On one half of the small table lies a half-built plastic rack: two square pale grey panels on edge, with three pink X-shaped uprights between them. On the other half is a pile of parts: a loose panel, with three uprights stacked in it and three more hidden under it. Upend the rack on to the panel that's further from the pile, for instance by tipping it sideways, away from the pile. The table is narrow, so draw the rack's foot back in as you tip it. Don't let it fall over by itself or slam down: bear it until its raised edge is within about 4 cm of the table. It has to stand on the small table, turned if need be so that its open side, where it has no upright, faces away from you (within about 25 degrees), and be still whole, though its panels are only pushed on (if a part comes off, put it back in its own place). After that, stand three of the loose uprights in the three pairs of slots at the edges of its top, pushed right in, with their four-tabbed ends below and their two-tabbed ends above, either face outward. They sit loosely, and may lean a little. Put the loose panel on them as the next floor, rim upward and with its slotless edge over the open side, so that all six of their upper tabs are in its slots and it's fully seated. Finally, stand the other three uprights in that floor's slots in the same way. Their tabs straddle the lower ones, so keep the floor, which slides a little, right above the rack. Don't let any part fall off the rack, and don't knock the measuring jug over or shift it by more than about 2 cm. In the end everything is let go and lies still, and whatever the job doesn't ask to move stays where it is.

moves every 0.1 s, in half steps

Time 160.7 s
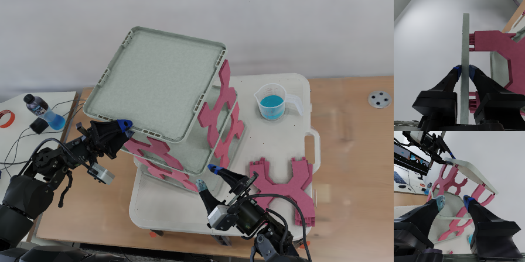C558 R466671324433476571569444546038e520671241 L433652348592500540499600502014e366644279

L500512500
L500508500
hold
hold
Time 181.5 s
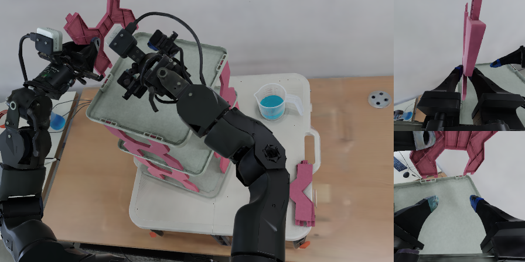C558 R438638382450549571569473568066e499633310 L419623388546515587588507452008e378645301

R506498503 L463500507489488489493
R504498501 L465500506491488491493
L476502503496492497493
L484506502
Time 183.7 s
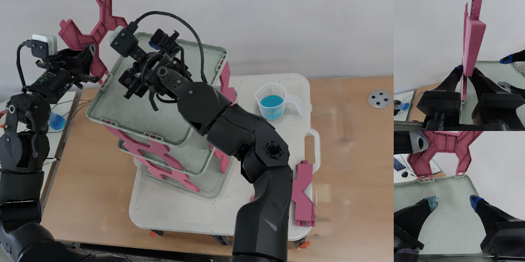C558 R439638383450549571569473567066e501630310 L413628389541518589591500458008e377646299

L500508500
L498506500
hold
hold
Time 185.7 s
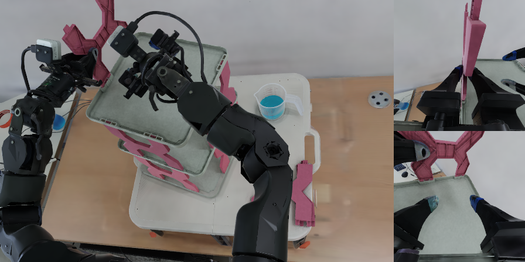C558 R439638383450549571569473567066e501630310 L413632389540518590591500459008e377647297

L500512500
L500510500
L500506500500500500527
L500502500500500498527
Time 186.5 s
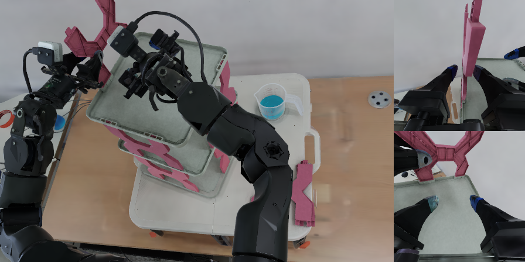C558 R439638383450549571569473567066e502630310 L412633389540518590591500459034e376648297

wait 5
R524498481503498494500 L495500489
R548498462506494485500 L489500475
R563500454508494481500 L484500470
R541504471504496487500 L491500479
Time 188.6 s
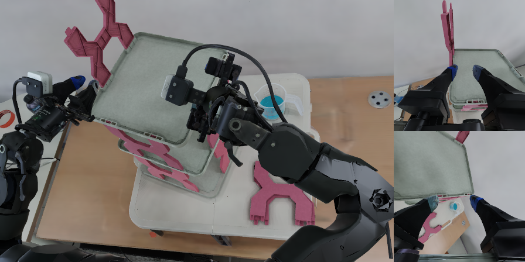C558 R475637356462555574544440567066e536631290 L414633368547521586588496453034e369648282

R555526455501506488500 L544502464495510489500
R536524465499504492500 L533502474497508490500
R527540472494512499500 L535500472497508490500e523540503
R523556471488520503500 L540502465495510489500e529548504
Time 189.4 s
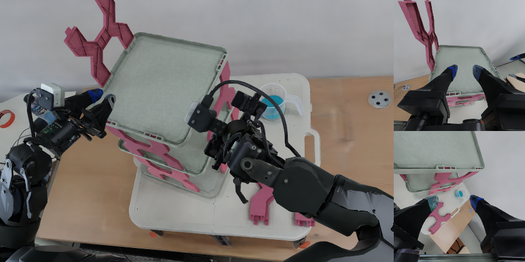C558 R484653346477562575559448562066e541636280 L426634357556523580583487446034e372654282

R503560479485518506500e494532497 L540500485495508491500e535536522
R505566479485524508500e492536497 L547494486495510489500
R500558480487516508500 L541492489497508492500
R497558478487516508500 L543496493495508493500
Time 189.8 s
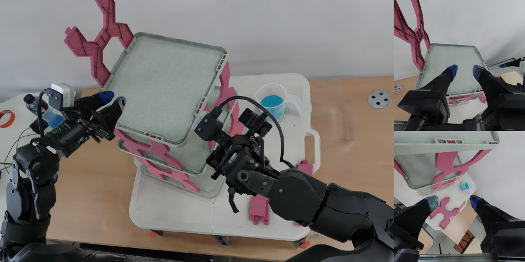C558 R485663343485567573570456556066e540641280 L432633355559524577581483443034e376658286

R501566478485524510500 L554496495495510493500e539522538
R497558478487516506500 L546498496495510493500e540526533
R499558478487516506500 L550494496495510491500
R501566478485522510500 L552494500495508493500
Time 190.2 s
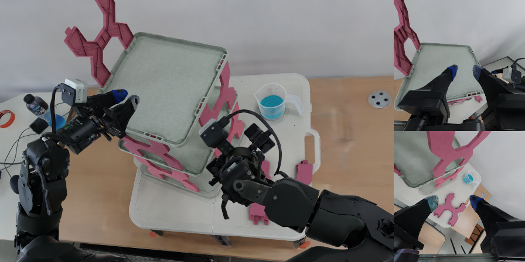C558 R486674340491572569581464547066e539645279 L440633355563525573577480440034e381660291

R499558478485516508500e487540492 L546496496495510493500
R502558480485518508500e484546488 L546496496493510493500
R503566479485524510500 L552496500493510493500
R502558480487518508500 L548496498495508493500e540512527
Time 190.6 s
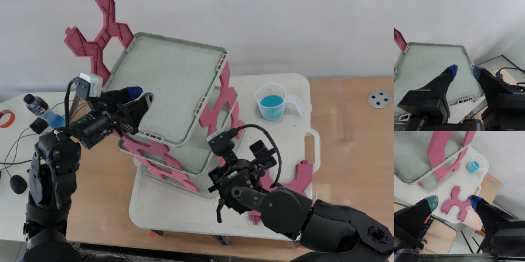C558 R487684337496577564588473539066e536651278 L447633355567527569574477437034e385659296

R502556482487518508500 L548496496493508493500e541512525
R503564479485524510500e477546479 L556496495493512491500
R502556480487520508500e477548477 L548494496495510493500
R499558478485520510500 L548496496493508495500
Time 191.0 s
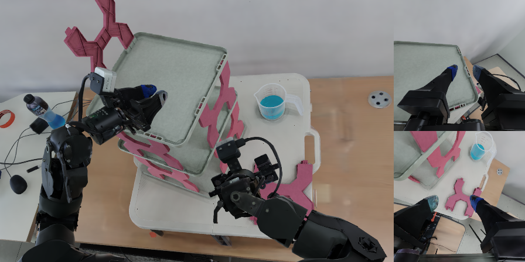C558 R488696334500583556594481527066e533659274 L455633355570528565571472435034e391660301

R503566477485524510500 L556494495493510493500
R504556481487520508500 L550494494495510493500
R501556478485520508500e468544468 L550494496493510495500
R502562482487524510500e459552461 L556494497493510493500
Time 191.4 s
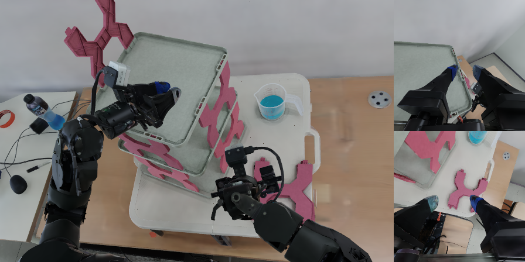C558 R489707331504587550598488513066e529665271 L462633355574530561567468433034e396659305

R499560476485520510500 L550494494495510493500
R501558476485520510500 L548496494493510495500
R502552484489522509500 L550494494493510495500
R502554480487520508500e460534469 L549494492495510495500
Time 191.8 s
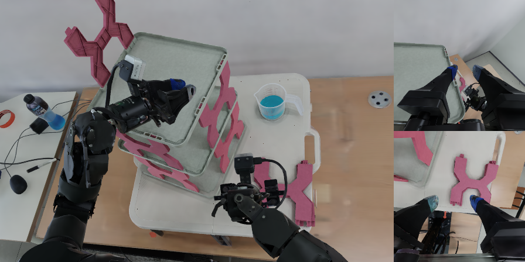C558 R490718328505591542600494500066e523670266 L470633355577531556563464431034e401658308

R500532486493510505500e462530470 L533494494497506494500
R498528484493510507500 L530494494497506494500
R500528486493512505500 L532494494497506494500
R501528490493512505500 L533494492498506496500
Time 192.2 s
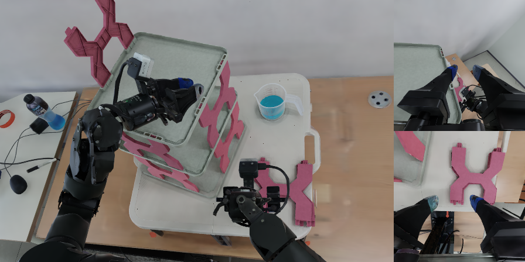C558 R490723326505593537600497493066e518674262 L473634355579531554562463431034e403658309

R499522492495508505500e465520480 L529492492498506496500
R499518492494506503500e461520477 L525492493498506496500
R496520486493508505500 L525494493498506496500
R499520488495508505500 L525494493498506496500
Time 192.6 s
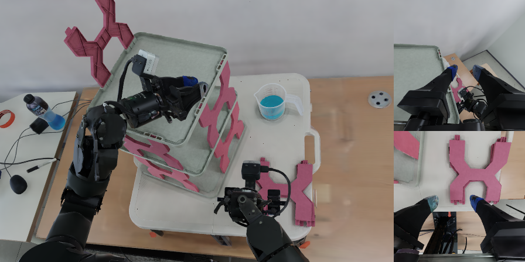C558 R490726325505594535599499489066e513677259 L475633356579531553561462431034e405658310

R501516492496506502500 L527494491497506494500
R497514492496504502500e466512484 L525494491497504494500
R498508496e468512486 L521494491500504496500
R495506493496504502500 L515494492
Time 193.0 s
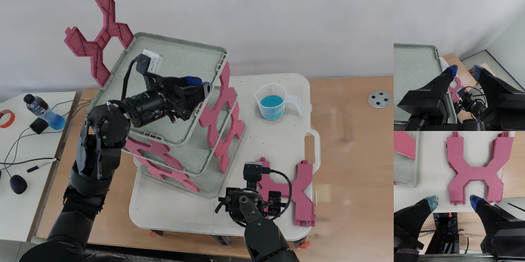C558 R490728325505594534599500486066e509679258 L477633355580532551560460431034e406658310

R499504494 L513492492
L513494492
L515494492
L511494495
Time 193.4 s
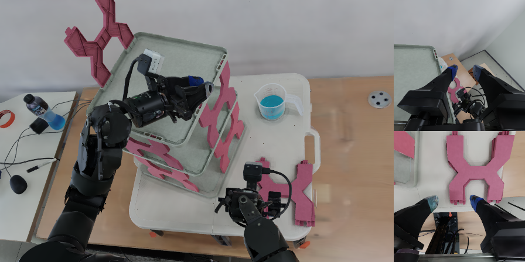C558 R490728325505594533599500485066e509679258 L478633355581530551559460430034e407658310

L505498495
hold
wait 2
R500524498
R498548496
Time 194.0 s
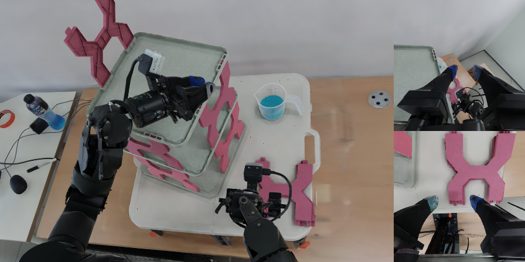C558 R491731325506594533599499485066e507679257 L479633355581530550559460430034e407658310

R497554492
R497544494e471506494
R498534500e473506495
R498530498
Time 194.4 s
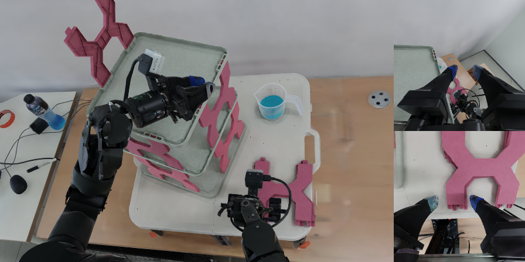C558 R490740324505594532599499485066e503680257 L479633355581530550559460430034e407658310

R500518498500500502460
R500506500500500502460
R498500502500500502460
R498500502500500500460
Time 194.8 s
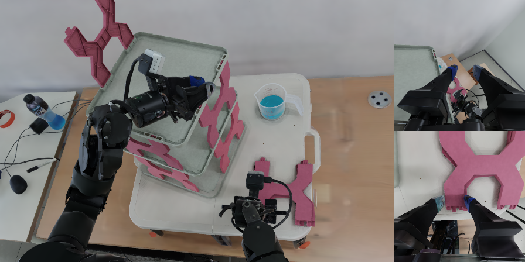C558 R490741324505595532599500485041e503680256 L479633355581530550559460430034e407658310

R499500504500500500460
R498500502502500500460
R500488502
R500476502
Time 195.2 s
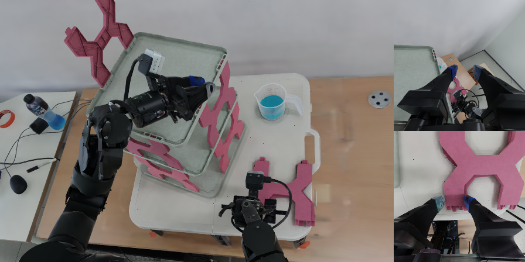C558 R490740324504595532599500485041e503680256 L479633355581530550559460430034e407658310

R500462502
R504454503
R506470503
R504488501e495500495
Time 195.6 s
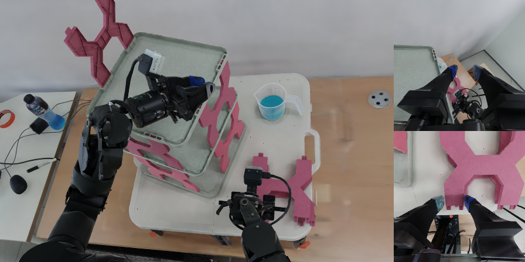C558 R490734324504595532599501485041e504680256 L479632355581530550559460430034e407658310

R506498499e493502495
hold
R500496502
hold
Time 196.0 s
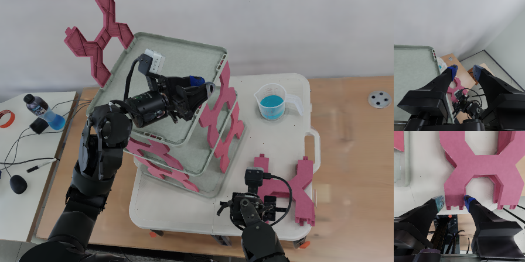C558 R490734324505595532599500485041e504680255 L479632355581530550559460430034e407658310

hold
hold
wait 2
R500464502502498502490
R499428506504498503490
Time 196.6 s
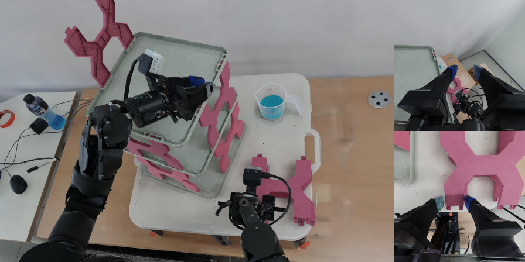C558 R489730323503595532599501486041e504680255 L479632355581530550559460430034e407658310

R503410522519492508490
R504410534531488510490
R506412533534488512490e513496478
R502414530534486514490e510496481
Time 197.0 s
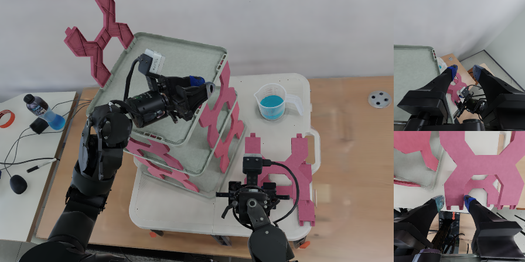C558 R489712329492587549599512495041e508679252 L479632355581530550559460430034e407658310

R502412532534488514490
R504414532534486512490
R504412534534486512490
R504412532534488514490
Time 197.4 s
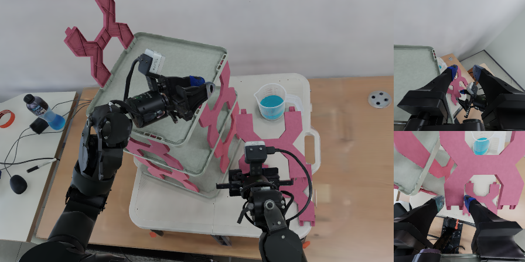C558 R489695335478572566597522509041e511678251 L479632355581530550559460430034e407658310

R502410534536488514490
R504410534536486512490
R504408534536486512490
R504406536536488514490
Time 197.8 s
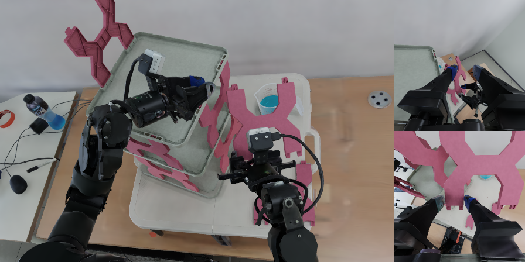C558 R488678340464552577593528524041e513677253 L479632355581530550559460430034e407658310

R504406536534488514490
R504406536534488514490
R504406536536488514490
R504408534536488514490
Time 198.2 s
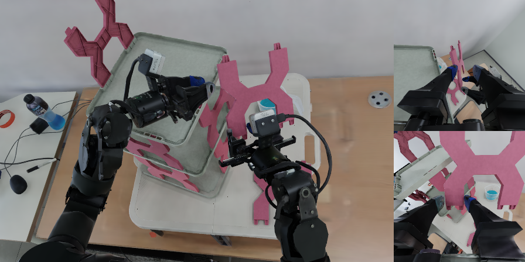C558 R488660346452528583587530540041e514677259 L479632355581530550559460430034e407658310

R504408534534488514490
R504408534534486514490
R505442522521492507490
R505476509508500503490
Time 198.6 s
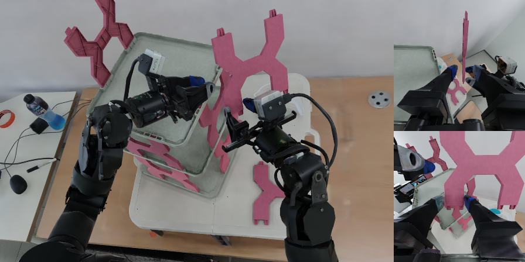C558 R489647351445511583581527551041e515675265 L479632355581530550559460430034e408658310

R500494502
R500496502
hold
L515504510
L530510518
L539518521496502500500
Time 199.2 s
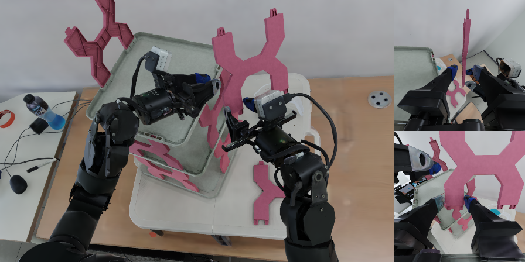C558 R489647351445510583581527551041e515675265 L482634357581530550558459430034e410658311

L535518520
L522512515
L518510512
L520508514
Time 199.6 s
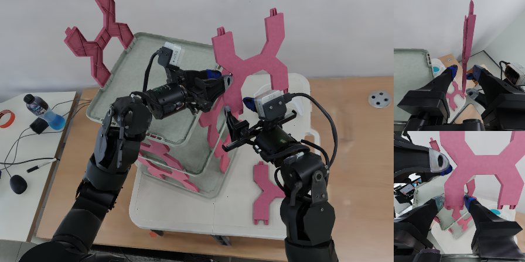C558 R489647351445510583582527551041e515675265 L487636360581530550558458430034e414657311

L520508512
L513506508
L511506507
L511506509
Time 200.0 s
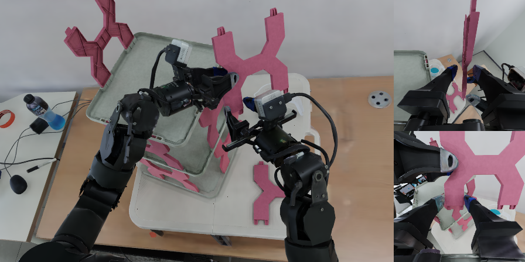C558 R489647351445510583582527551041e515675265 L490637361581530550558458430034e416657312

L513506508e497488508
L513506508e495486509
L505508511
L496510513498498502466
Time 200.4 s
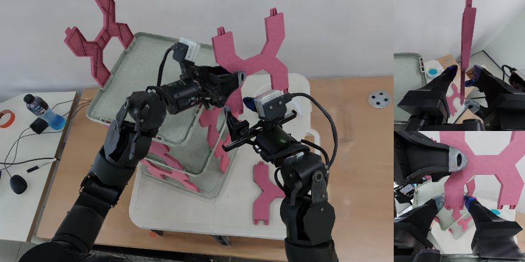C558 R489647351445510583582527551041e515675265 L493637362582530549557458429027e416655313

L495506509498498500466
L495504505500498500480
L496504502500500502493
L496502502500500502493
L496504502498500502493
L496502502
L496502502
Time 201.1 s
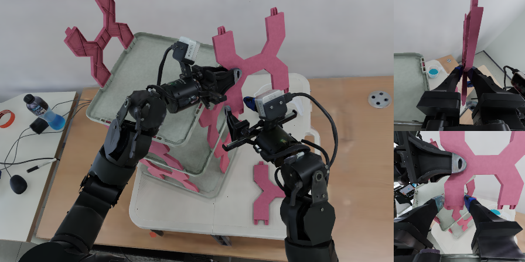C558 R489647351445509583582527551041e515675265 L493637363582530550558458430008e416655313

hold
hold
R500500500500500500526
R500500500500500500526
R500500500500500500522
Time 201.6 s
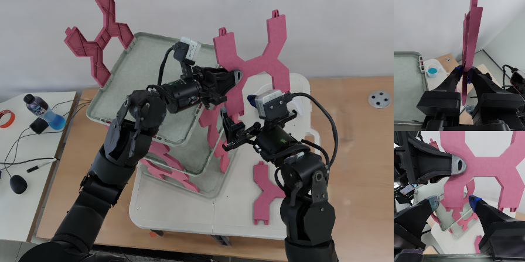C558 R489647351445509583582527551063e515675265 L493638362582531548557457430008e416655313

R500500500500500500505 L497500504
L497500504
L497500504
L496500502
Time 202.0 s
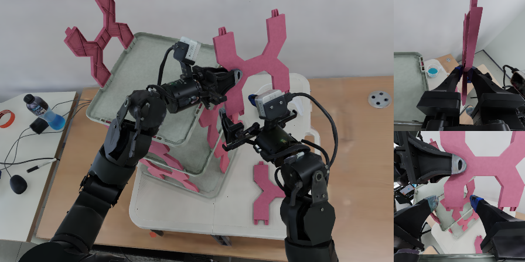C558 R489647351445509583582527551066e515675265 L493638362582531548557458430008e416655313

R505500491
R510498485
R524498463
R536498445
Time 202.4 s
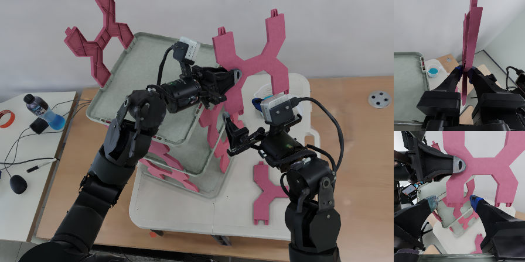C558 R492646346444508583581528552066e516675262 L493638363582531549558458430008e416655313

R529502460
R518504480497498494500 L486490502510490501493
R508502487499496494500 L472478501521480503493e474496501
R508498499499496492500 L467472496525478507493e472494501
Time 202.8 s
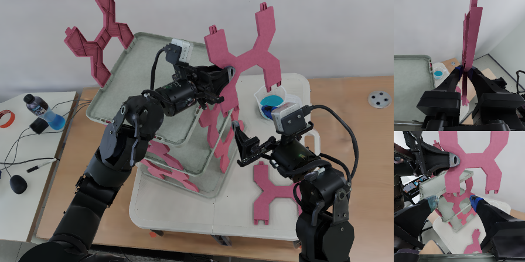C558 R495645342444510582581526553066e519674258 L489635363576527559565465433008e413654313

R501500508499496492500 L469474494525478509493
R499496512501496492500 L471468494525478507493
R498498512499494492500 L469470494523478507493
R498498512499496490500 L467468494523478507493
